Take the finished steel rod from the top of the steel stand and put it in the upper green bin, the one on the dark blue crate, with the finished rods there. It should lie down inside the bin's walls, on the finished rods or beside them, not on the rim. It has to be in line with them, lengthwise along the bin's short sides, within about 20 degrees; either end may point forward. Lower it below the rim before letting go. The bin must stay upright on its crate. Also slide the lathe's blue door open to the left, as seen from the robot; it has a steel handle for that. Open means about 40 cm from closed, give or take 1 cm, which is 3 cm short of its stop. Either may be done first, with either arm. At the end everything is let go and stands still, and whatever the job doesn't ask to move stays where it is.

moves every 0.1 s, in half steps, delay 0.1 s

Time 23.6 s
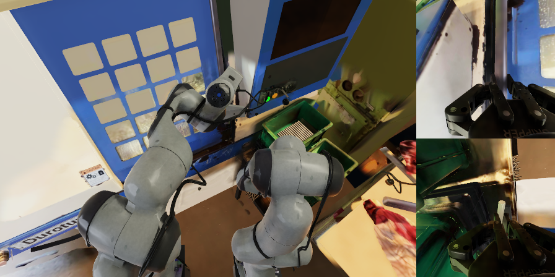C556 R569772389514590541407526474012e548626312 L511670431510566574401517499024e455621279

R459396519518490501490 L366500438500486510490
R458388513517490503490 L355500433500486512490
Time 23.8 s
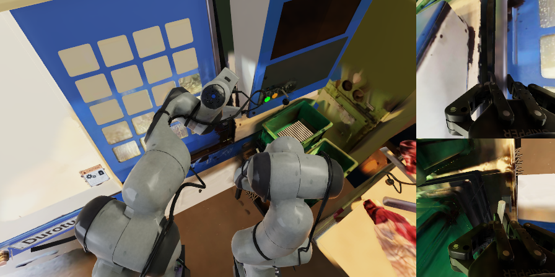C556 R567767393514588546408528473012e547624309 L508670429511566574401517500024e454621276

R454388506514490508490 L350500430500484512490
R453394500512490510490 L353502432500486510490
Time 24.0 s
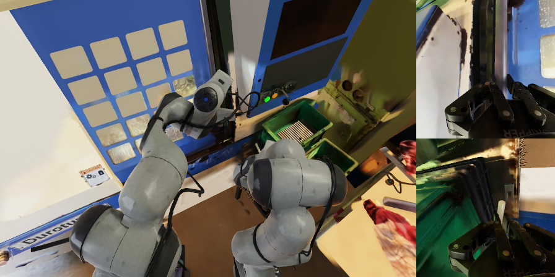C556 R565761396513586550409530472012e547623303 L502670426511566574401516499024e454621271

R453392498508490513490 L353502432500486510490
R456392493506490513490 L353502432497486509490
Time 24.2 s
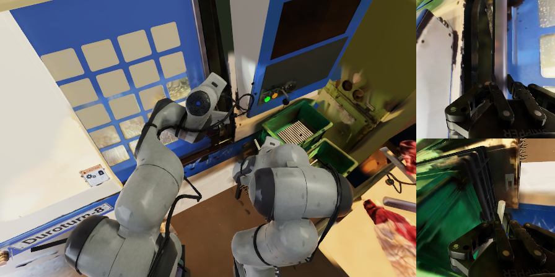C556 R563754398511584553409529472012e547621296 L496670423510566575401516499024e453621266

R458394491506490511490 L357502433497488509490
R468390491504490510490 L355502433497488507490
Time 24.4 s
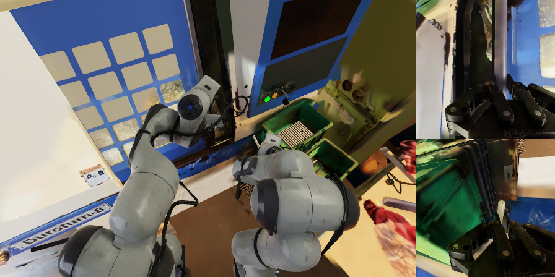C556 R562749399509584554408528471012e547620291 L491670421509566575401515498024e452621263

R478386490501490508490 L355502433497488507490
R486390490499490506490 L359502435497488507490
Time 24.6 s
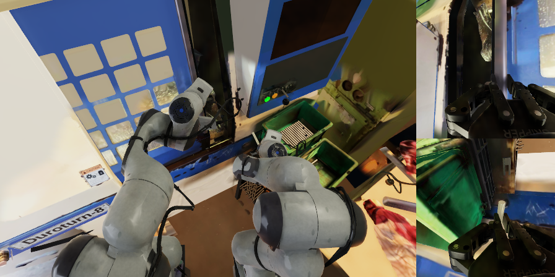C556 R559741400505583556408526470012e547620281 L484670418508566575401515498024e450622258

R507388493496492503490 L359502435497490507490
R521390492494494501490 L357502433497490507490
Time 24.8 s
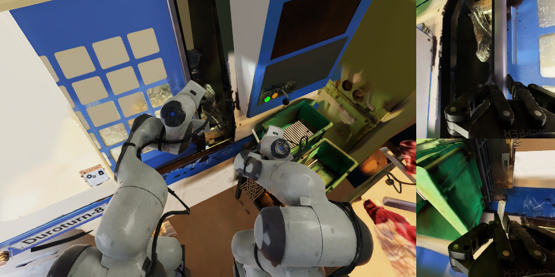C556 R559734400503583556408524468012e547620273 L478670415508566575401514498024e448623254

R529398491494496499490 L361502436497490505490
R543406493489496496490 L357502435497490505490
